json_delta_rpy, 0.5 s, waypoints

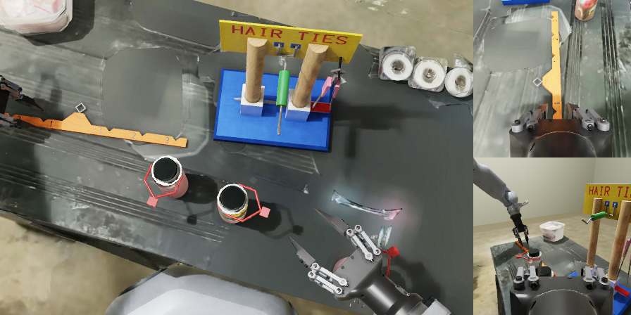R 279 -101 269, 49 82 -29, 85 -52 -1, 58. L 380 440 48, 6 -51 -86, -99 -12 0, 35. Camera 165 -23 1134, 21 6 -98, 26 -97 0

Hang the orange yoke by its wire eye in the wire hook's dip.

{"right": {"position": {"x": 0.0, "y": -0.2, "z": 0.0}}, "left": {"position": {"x": 4.8, "y": -18.7, "z": -38.6}, "rotation": {"roll": 0.0, "pitch": 0.4, "yaw": -0.5}, "grip": 0.40}}
